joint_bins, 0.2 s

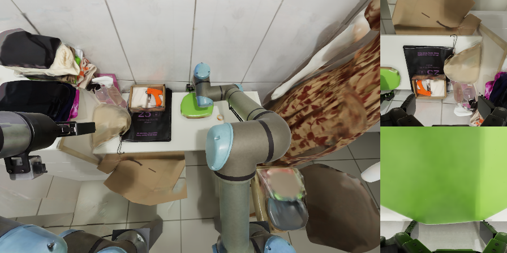R joints 95 -40 73 -145 -93 6, 828 -71 33, 37 -1 -93, 0 100 -1, 87. L joints 73 -126 111 -105 -83 -15, 381 327 443, 50 -1 -87, 0 100 -2, 88. Camera 175 33 850, 44 -5 -90, -5 -100 3

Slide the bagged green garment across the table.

128 131 126 126 128 128 254 128 128 128 128 128 128 255
